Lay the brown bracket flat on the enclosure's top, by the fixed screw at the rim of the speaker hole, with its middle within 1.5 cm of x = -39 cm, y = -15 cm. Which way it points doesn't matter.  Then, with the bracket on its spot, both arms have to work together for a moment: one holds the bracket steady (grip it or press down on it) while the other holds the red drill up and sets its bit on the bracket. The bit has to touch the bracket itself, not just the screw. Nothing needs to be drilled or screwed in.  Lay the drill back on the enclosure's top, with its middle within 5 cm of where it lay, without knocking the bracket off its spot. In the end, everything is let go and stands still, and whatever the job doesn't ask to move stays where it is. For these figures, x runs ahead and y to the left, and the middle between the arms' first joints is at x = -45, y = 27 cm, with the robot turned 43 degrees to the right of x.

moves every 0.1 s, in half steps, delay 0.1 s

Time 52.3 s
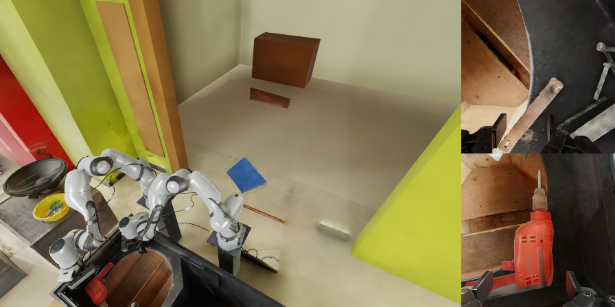C541 R298842363507599487437495422089e310710468 L351875429508600503468500595055e428731460

L503510501
L502514499
L499516498
L499518498
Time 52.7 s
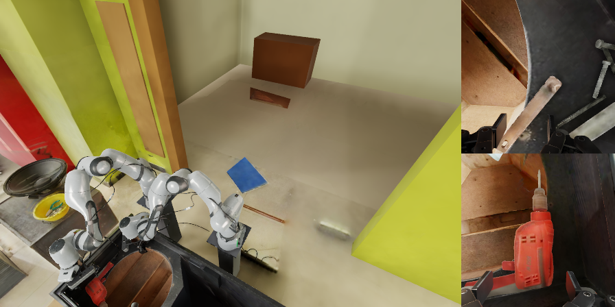C541 R298842363507599487437495422089e310710468 L351875429508600504468499595055e428731460

L499520496
L498522494
L497524492
L497526492
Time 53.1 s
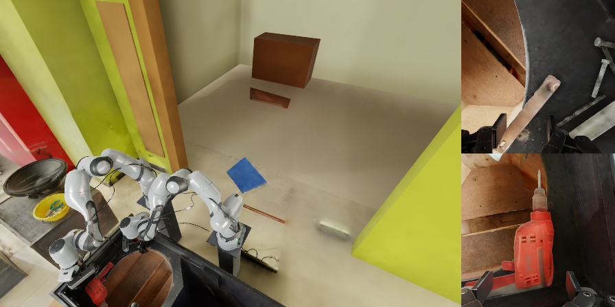C541 R298842363507599487437495422089e310710468 L351876430508600504468499595055e428731460

L497530492
L500500500
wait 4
L500502500
L500502500500500500460
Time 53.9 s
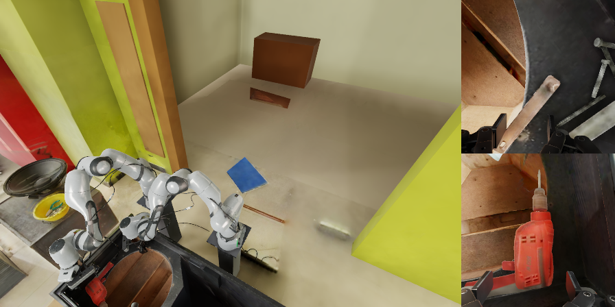C541 R298842363507599487437495422089e310710468 L351876430507600504468498595055e428731460

L502502499500500500460
L502502499500500500460
L505508496499500498462
L509506495499500498477
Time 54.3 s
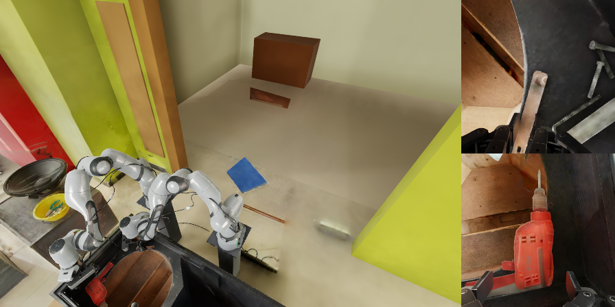C541 R298842363507599487437495422089e310710468 L350875430507600504468498595020e429730460

L508506497499500498484
L508506497499500498484
L508506497499500498484
L508506497
L508506497
L508506497
L508506497
R500510500 L508506497
R502522499 L508506497
R502540499496498501500 L507490495503496503490
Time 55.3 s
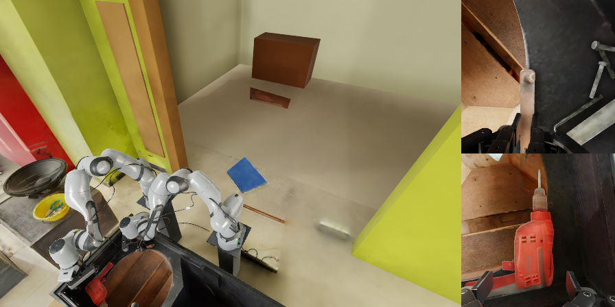C541 R298843364508599487437495422089e309710468 L351875430507600504468498595017e429730460

R501556497494498502500 L507474491507492506490
R499564498493496505500 L499466492512488510490
R501562502495496504500 L490460497516488515490
R503554501495498504500 L481460501516488515490
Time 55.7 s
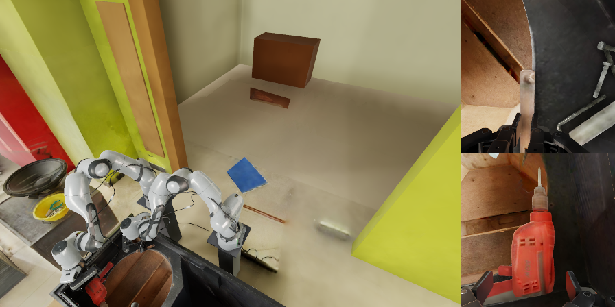C541 R299849363509598485438493422089e307713466 L351874429504600506464496593017e429729459

R503534501 L482466504513492512490
R501526502498498505500 L481472507513492512490
R499520503498498505500 L477476508513494512490
R499520503498498505500 L477480508513494512490
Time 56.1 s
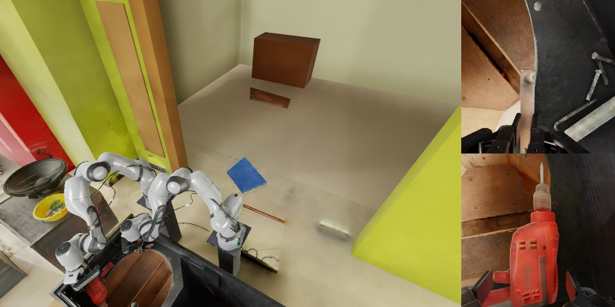C541 R299855363509598484439493421089e305717464 L350871428498599511460489591017e430725457

R499522503498500505500 L475480507512494510490
R499526503498500505500 L475478507512492510490
R501526502498498505500 L473478508512492510490
R501522502498500505500 L477478506510494509490
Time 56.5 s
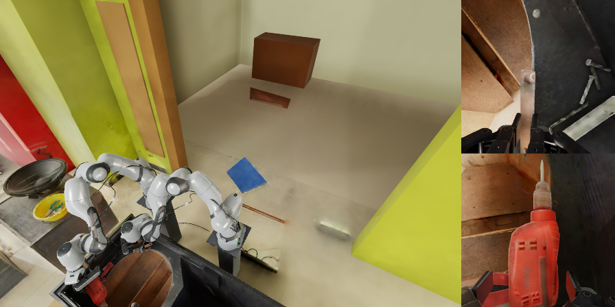C541 R299857363509598483439492421089e305718463 L348870429494599515457484589017e430724455

R501514502 L481480505507498508490
R499508503 L484482504507500506490
R499504503 L487484505505500507490
R499504503 L487486505504500505490
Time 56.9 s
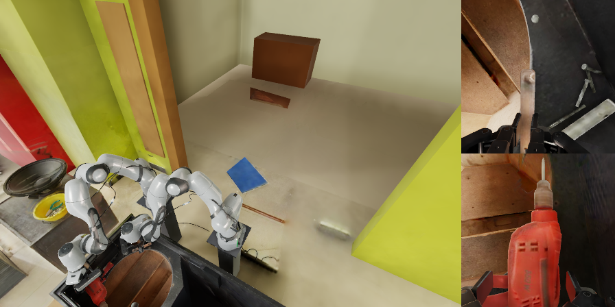C541 R299859363509598482439491421089e305719463 L346869429492598517456481588017e430724454

R499504503 L489486504504500505490
R499504503 L489486504506500504490
R501502504 L489486504506500504490
R501500504 L489486504506500504490
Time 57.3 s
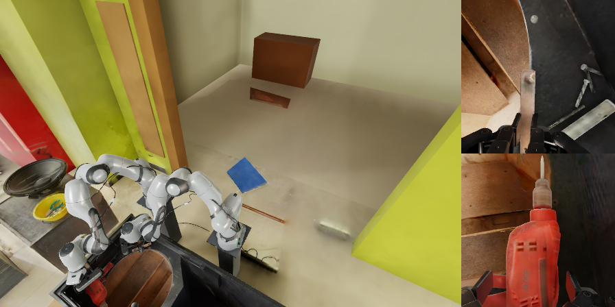C541 R299859363507598482440490421089e305719462 L346869429492598517456481588017e430724453

R501498504 L489484504
R500498504 L489484504
R500498504 L491486503
R500498504 L492488503
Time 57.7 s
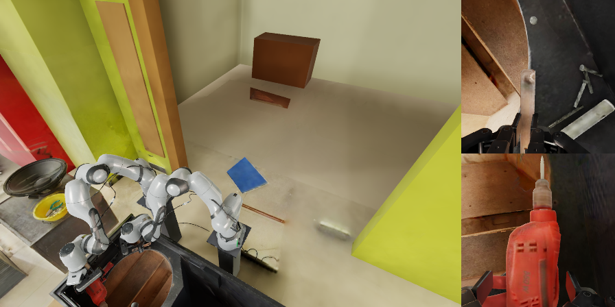C541 R299859363507598482439490421089e305719462 L346869429491598518456480588017e430724453

R500498504 L492490503
R500498504 L494490502
R500498504 L495490504
R499496503 L495490504
R499496503 L493490505
R499496503 L494490502
R499496503 L494490502
R499496503 L494490502
R498496501 L494490502
R498496501 L492490503
R499496503 L494492502
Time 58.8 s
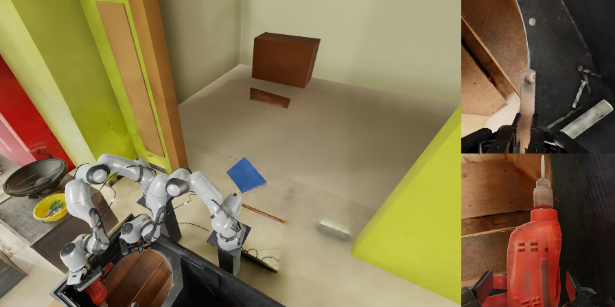C541 R299860363507598482439490421089e305719462 L346868429490598518456480588017e430723453

L497494503
L499496503
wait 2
R499504498 L489496504504496505490
R500512496 L478494504507492508490
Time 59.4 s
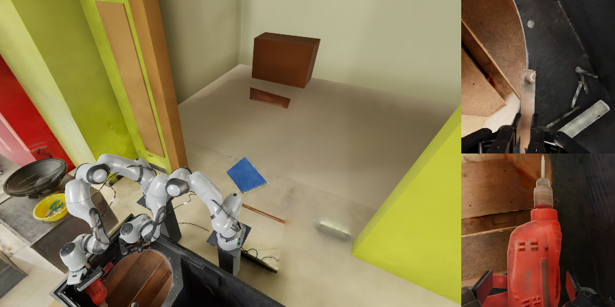C541 R299859363507598482439490421089e305719462 L345868429490598519456478587017e430723452

R502524493 L461494504511488513490
R504536488 L446494505515486518490
R507544485 L436498504518484519490
R509552479 L427502503518484519490
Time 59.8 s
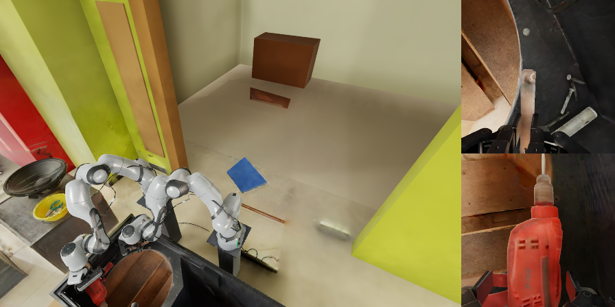C541 R299861364506598482439489421089e306719461 L341867431482595524453470583017e429722449

R508558476 L423512500517484517490
R502558471 L423522499515486518490
R500556470 L432538495509490512490
R499552473 L440550492505492507490
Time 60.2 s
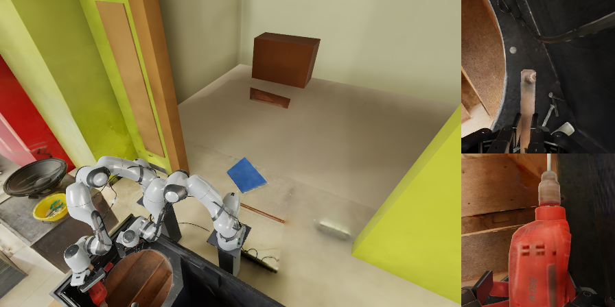C541 R300866364506598483439490421089e306722459 L333865432471590532450457575017e428723444

R497544475 L450554493501496504490
R498540477 L456552495
R501536480 L464542496
R502532482 L471534496
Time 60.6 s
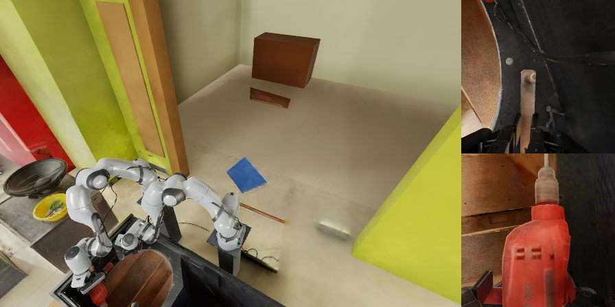C541 R300869363506598482439489421090e305725457 L329868431468589533449454573017e425727442

R503528484501500497460 L475526496499498503514
R503526484501500497460 L480524497498498501511
R503524484501500497460 L482524496498500501511
R508530493503500497460 L482524498e487524494
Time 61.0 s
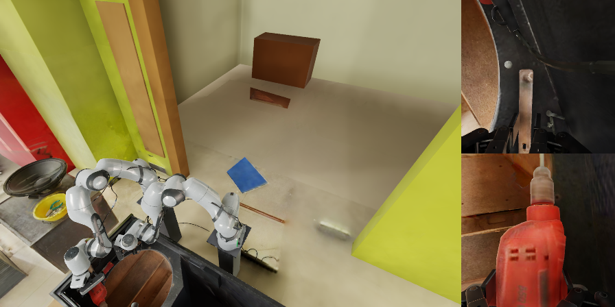C541 R299869361505598481439488422077e305725457 L328869431467588533449454572026e424729442

R508530493503500497460 L482524498
R508530493503500497460 L484524497
R508530493 L485522495
R508530493 L485522495
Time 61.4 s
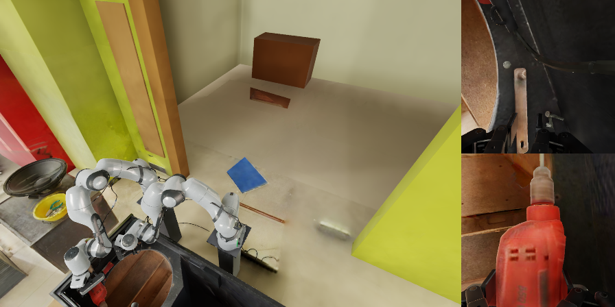C541 R299869361505598481439488422078e305725457 L327869431467588533449453572027e424729442

R508530493 L485522495
R508530493 L486522497
R508530493 L486522497
R508530493 L489510493
R508530493 L492496490
R510516492 L497494491496492495500
R511504494 L502494493497482492500
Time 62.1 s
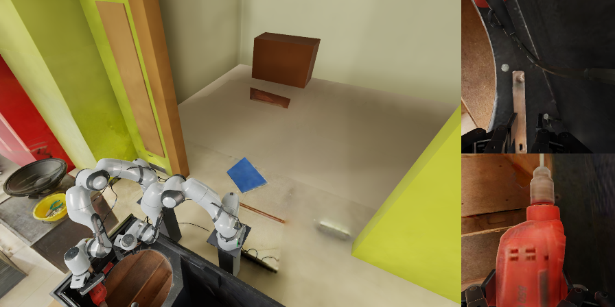C541 R299869361505598481439488422078e305725457 L326869431466588533449453572027e424729442

R514484493 L506494498497468486473
R519464493 L510494505496460482473
R526444495 L515494507495454481474
R532424495 L520494508494452479489
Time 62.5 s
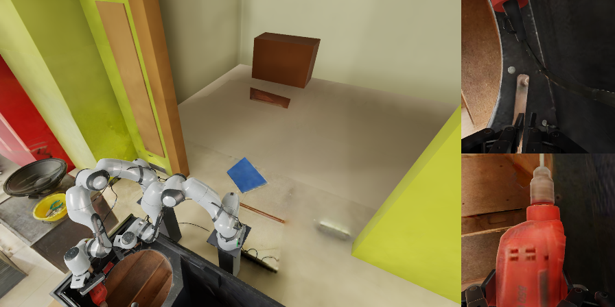C541 R299869362506598482439489421078e305725457 L325869431465589528436456563006e424729444

R533408492 L525498504494450477500
R529396492 L527500499494454479500
R520398491 L526500495496464482500e511496534
R515404494 L524504491496462482500
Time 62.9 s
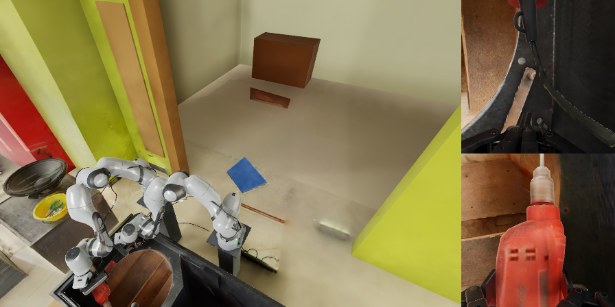C541 R305865362507598484440491421078e307722458 L326868433468593519419462545001e426729450

R513412495 L524504491495460481500
R509426495 L522504490494468483500
R504436492 L521506494492464484500
R501442491 L523508498493460481500
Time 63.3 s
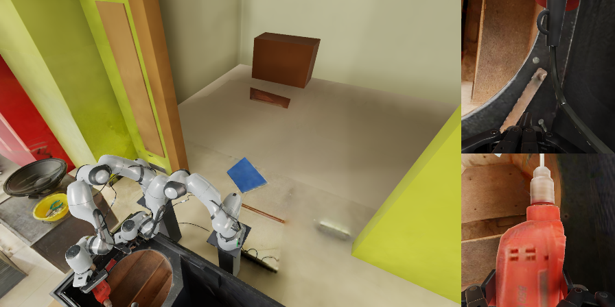C541 R307860362507599484440491421078e309718460 L327867433471595514410468530001e427729454

R498444488 L525510497494454479500
R497444486 L523510498494450477500
R497444486 L523510498494450477500
R496444484 L518510498494450477500
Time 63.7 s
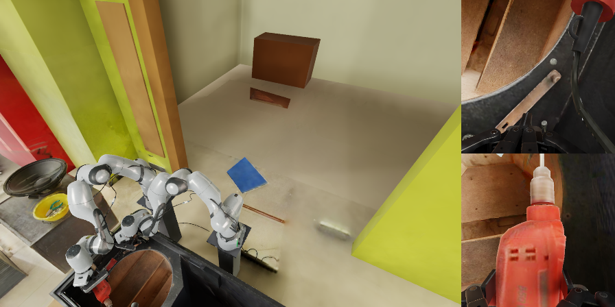C541 R307860363507599484440491421078e309718460 L329868434476597507403476508001e428731460

R496442484 L514510497494450477500
R496442484 L509510497494448477500
R498442484 L507512495492448479500e498536530
R498442484 L507512495492450479500e496538525
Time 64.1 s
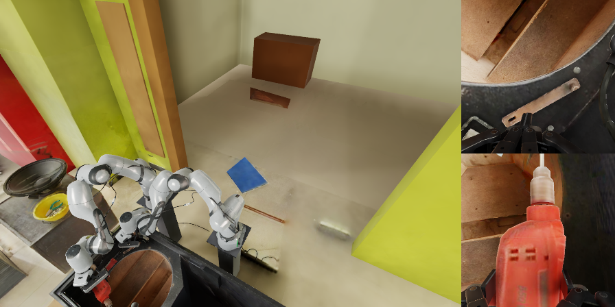C541 R307860363507599484440492421078e309718460 L331869435485599502403486482001e429733465

R498442484 L504510494492464484500
R498442484 L503506490493480488500
R498444484 L500502489493490492500
R497448486 L503500490493496494500
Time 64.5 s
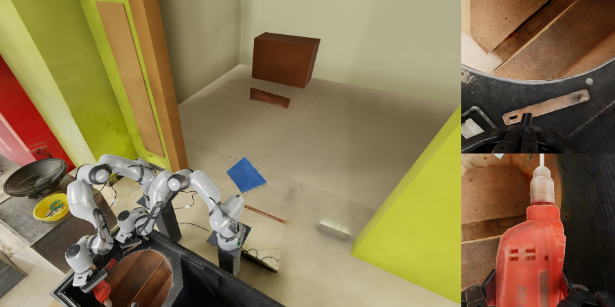C541 R308859362507598484439491421078e309717460 L332870435491600500407491465001e429736467

R495462493 L504498492493496494500
R497478499 L504498492493498494500
R498486501 L504498492493498494500
R498490501 L504498492493498494500
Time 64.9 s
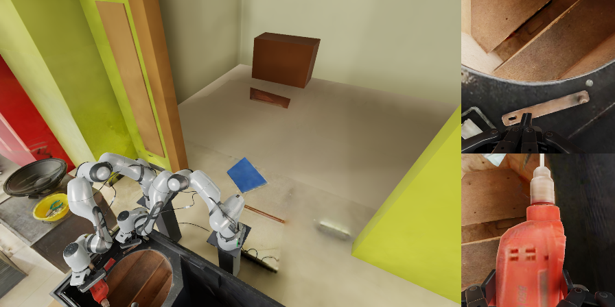C541 R307854361507598483438490422078e310715462 L332871435491600500407491465001e429737467

R499492498 L504498492493498494500
R499492496 L504498492493498494500
R498492494 L502498495494498496500
R498492494 L501500497495498498500
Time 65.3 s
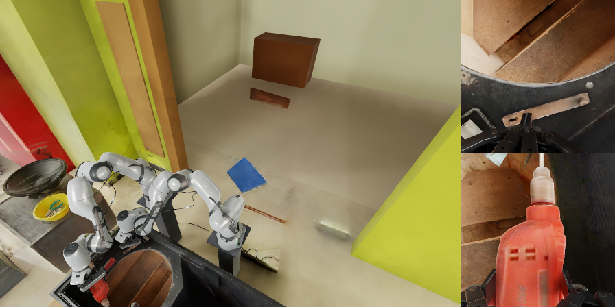C541 R307854362507598483438491422078e310715462 L332870434492600498407492464001e429737467

R497492492
R498492494
R498494494
R498494494
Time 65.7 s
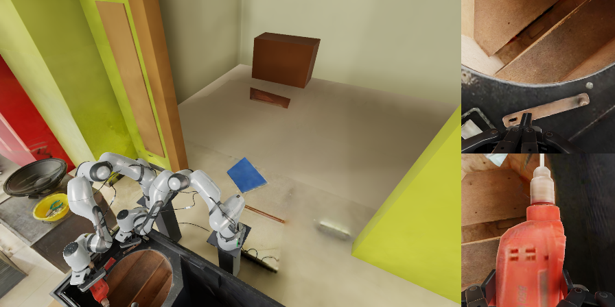C541 R307854362507598483438491422078e310714462 L332870434493600497407492464001e429738468

R498494494
R498494494
R498494494
R498496494
